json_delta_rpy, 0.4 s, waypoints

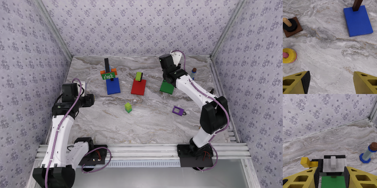R 458 -191 240, 83 -30 -48, -35 -94 -2, 29. L 250 312 199, 64 1 -77, 2 -100 0, 53. Camera -169 -1 957, 50 0 -86, 0 -100 -1

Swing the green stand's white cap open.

{"right": {"position": {"x": 1.5, "y": -5.2, "z": -16.1}, "rotation": {"roll": -0.8, "pitch": 1.5, "yaw": 0.0}, "grip": 0.32}, "left": {"position": {"x": 0.0, "y": -0.1, "z": 0.0}, "rotation": {"roll": 0.0, "pitch": 0.1, "yaw": 0.0}}}
